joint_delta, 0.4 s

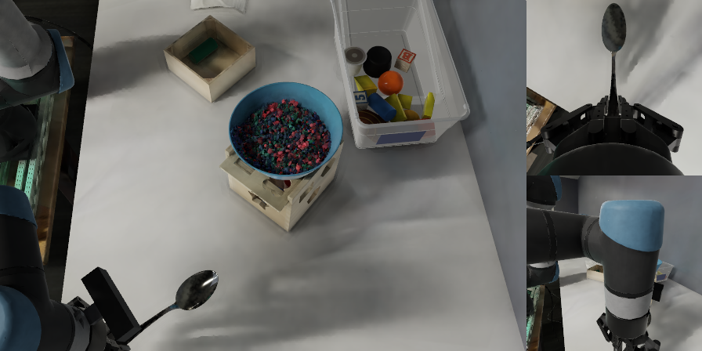R joints -253 -75 99 -112 -82 -106, 326 -485 84, 13 8 -99, 54 -84 0, 20. Camera 542 -604 841, 2 45 -89, 100 -6 -1

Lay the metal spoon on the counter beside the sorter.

R476539548417499476480
